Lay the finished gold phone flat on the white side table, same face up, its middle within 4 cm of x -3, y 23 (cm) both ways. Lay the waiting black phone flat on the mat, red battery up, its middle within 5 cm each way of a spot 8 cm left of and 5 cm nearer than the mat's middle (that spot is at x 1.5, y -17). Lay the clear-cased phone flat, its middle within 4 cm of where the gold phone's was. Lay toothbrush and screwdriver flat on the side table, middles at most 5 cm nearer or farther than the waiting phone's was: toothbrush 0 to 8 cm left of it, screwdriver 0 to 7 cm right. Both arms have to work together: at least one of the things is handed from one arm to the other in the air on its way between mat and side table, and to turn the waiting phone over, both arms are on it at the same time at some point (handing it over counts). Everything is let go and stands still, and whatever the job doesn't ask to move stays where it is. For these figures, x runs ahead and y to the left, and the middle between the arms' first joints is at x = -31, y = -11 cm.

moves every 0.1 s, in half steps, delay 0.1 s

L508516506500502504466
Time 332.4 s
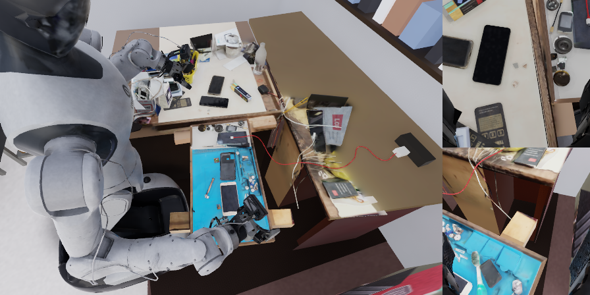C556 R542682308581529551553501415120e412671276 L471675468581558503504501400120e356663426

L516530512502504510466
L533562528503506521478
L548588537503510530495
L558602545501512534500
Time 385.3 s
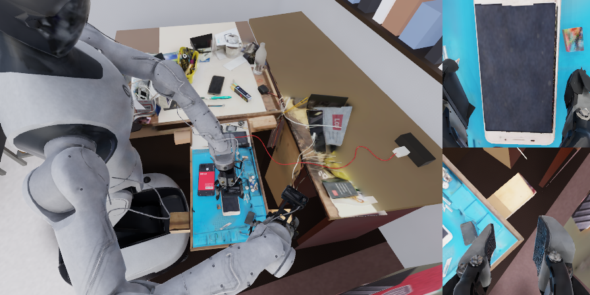C556 R555686305542574552578501437040e457631242 L512729338514583447401511492094e453631415

L500508500e494514499
L500508500e492516498
L500500500500500500500
L500500500
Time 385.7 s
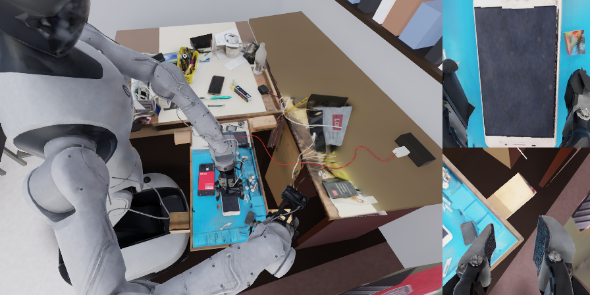C556 R555686305542574552578501437040e457631242 L512729338514583446401512492094e453633414

hold
hold
L501498503500498500492
L502496501500498500492
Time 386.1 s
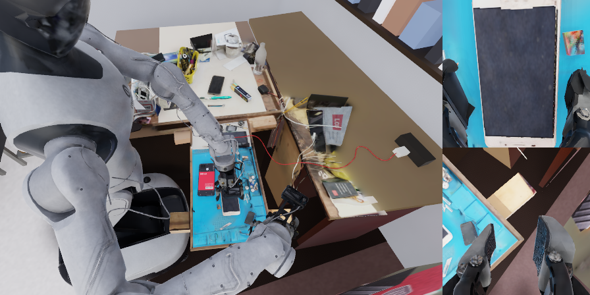C556 R555686305542574552578501437040e457631242 L512729338514583446401512492093e452633414

L501496503500500500464
L503498504500500500468
L503500504500500500478
L503500504500500500478
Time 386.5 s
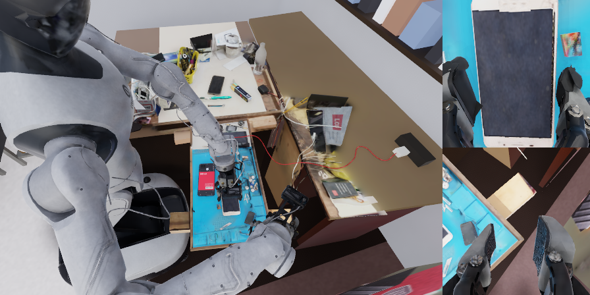C556 R555686305542574552578501437040e457631242 L512729337514583446401511492078e453633415

L503500504500500500478
L501486503
L502474501
L504440497
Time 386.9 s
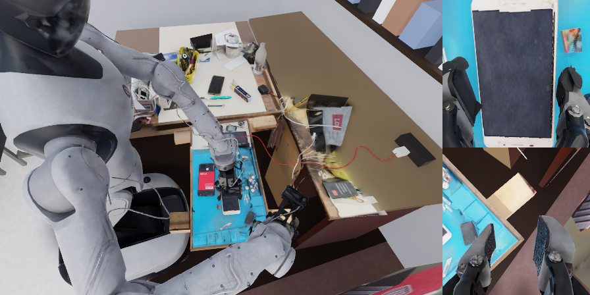C556 R555686305542574552578501437040e457631242 L512728338514583447401511492078e453632416

L502414496
L504436496
L503472495
L499496497
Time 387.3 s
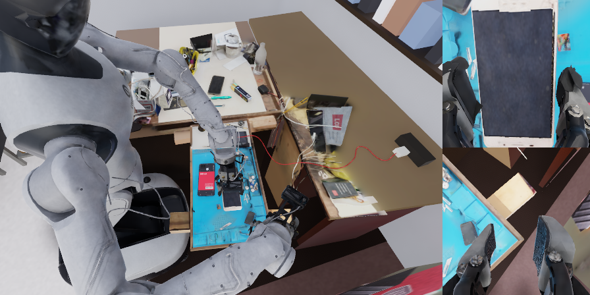C556 R555686305542574552578501437040e457631242 L512717338514583446401511492078e455626422

L501496498
L501496498
L501496498
L501496498
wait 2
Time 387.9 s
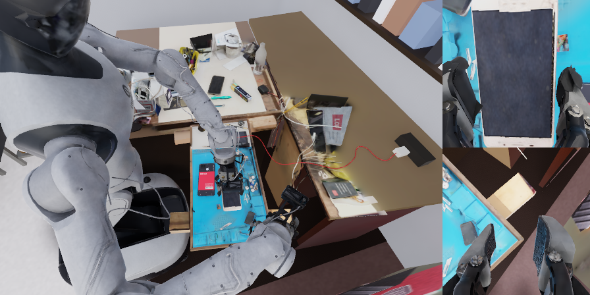C556 R555686305542574552578501437040e457631242 L512716338514583446401511492078e455626424

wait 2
L492494516
L486488533
L469478572
L454470598502498501490
L447478616
